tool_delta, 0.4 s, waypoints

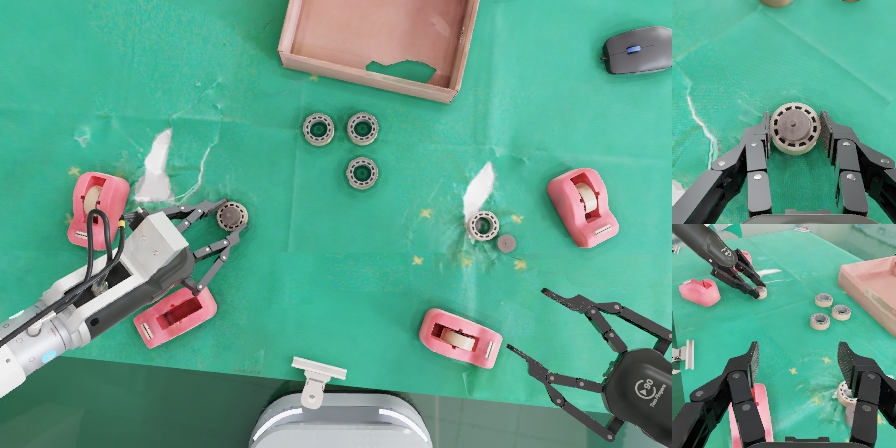R 198 539 -74, -80 31 51, 53 0 85, 64. L -151 693 46, 59 65 49, 63 0 -77, 39. Camera 709, -1 100 5, 100 1 0

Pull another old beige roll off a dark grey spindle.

R500500500500500500501 L502500498500500500491
